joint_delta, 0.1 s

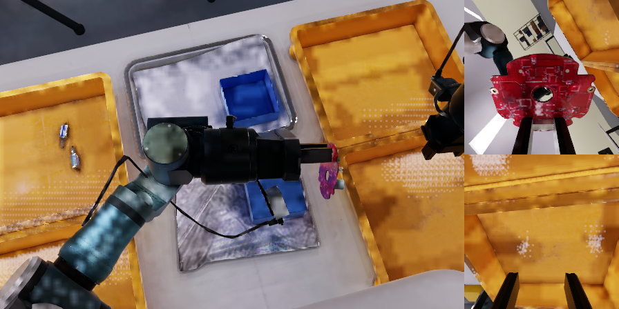R joints -17 -52 -9 -108 -60 108 -68, 242 -379 140, -16 9 -98, -13 -99 -7, 48. L joints -46 26 -41 -86 119 52 -55, 264 -132 233, -20 -98 -6, 56 -6 -83, 22. Camera 63 67 875, 34 -9 -94, -26 -97 0

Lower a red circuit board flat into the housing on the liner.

L588519574491579462573487
